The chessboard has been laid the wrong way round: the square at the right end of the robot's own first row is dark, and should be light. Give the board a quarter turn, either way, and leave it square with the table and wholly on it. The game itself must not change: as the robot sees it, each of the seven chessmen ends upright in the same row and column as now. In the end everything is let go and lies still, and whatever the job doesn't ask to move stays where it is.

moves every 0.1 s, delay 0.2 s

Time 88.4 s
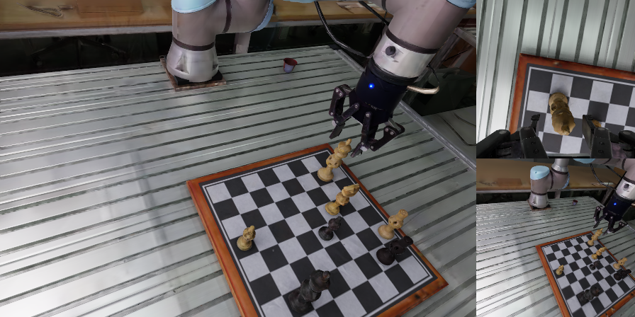C548 R570597351500600501557500418052

R500512499
R500508499499500500460
R500505499499500500460
R500502500499500500460
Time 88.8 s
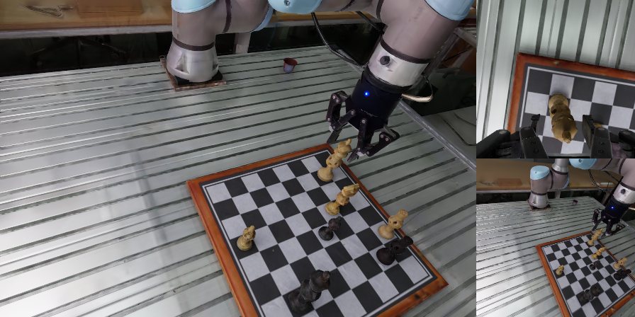C548 R570600351500600501557500418052

hold
R500500500500500500462
R500500500500500500471
R500500500500500500471
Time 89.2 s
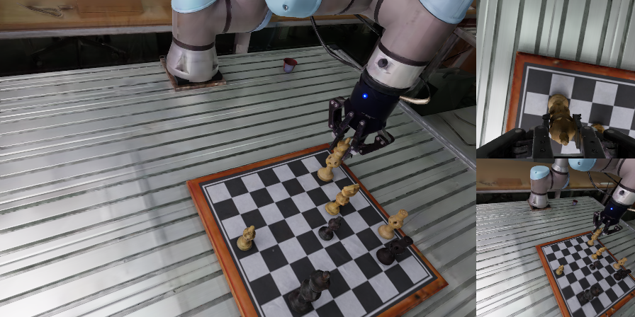C548 R570601351500600500557500418028

R500500500500500500471
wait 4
R500494500
R500488500
R500482500
R501476499
R501480499
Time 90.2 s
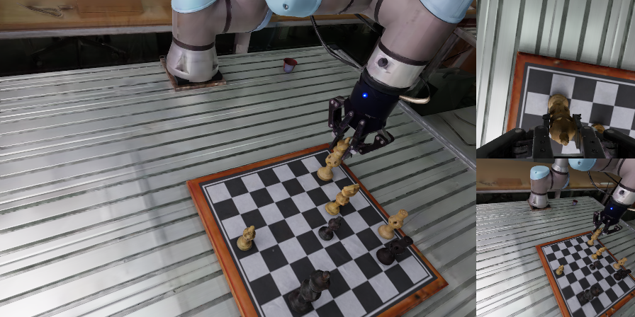C548 R569600351500600500557500418028

R501485499
R500491499
R500495499
R500497499
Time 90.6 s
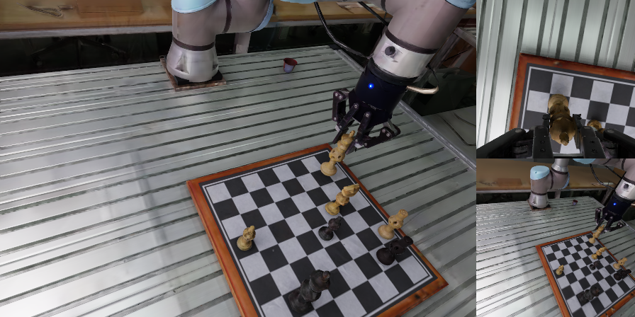C548 R570596351500600500557500418028

hold
hold
hold
hold
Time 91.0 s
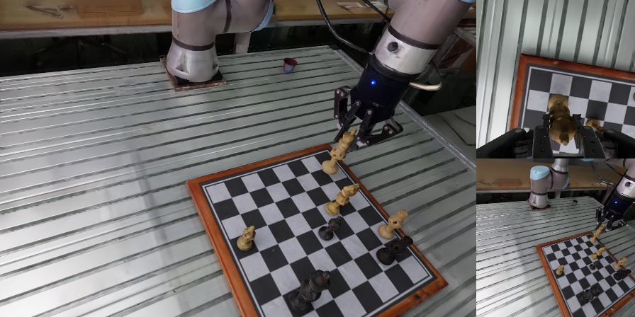C548 R570595351500600500557500418028

hold
R491501493
R466501476
R431501457
R396501442
R409500451
R394500452
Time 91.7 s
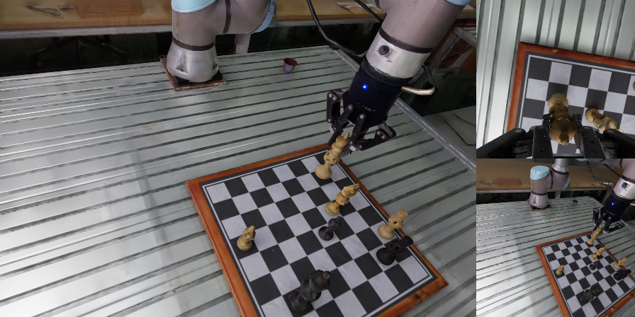C548 R562595346500600500557500418028

R394500459
R405500468
R430500478
R456500488
